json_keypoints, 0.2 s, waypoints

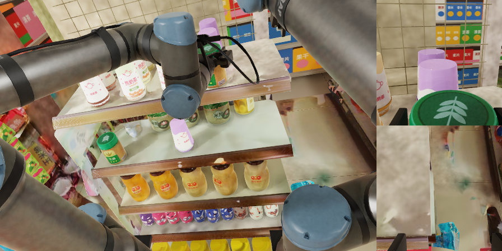R 378 -309 937, 47 -1 -88, 0 -100 2, 88. L 436 -67 900, 98 -15 -13, -15 -99 0, 88. Camera -287 -150 1231, 75 22 -62, 8 -97 -24
{"right": {"points": [320.9, -307.4, 1042.9, 377.3, -255.1, 936.3, 377.8, -362.7, 938.0]}, "left": {"points": [318.6, -48.9, 915.4, 428.3, -119.8, 899.9, 444.3, -13.4, 900.1]}}

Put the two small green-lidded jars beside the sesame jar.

{"left": {"points": [320.7, -49.9, 915.1, 433.5, -100.9, 900.8, 443.6, -34.4, 901.1]}}
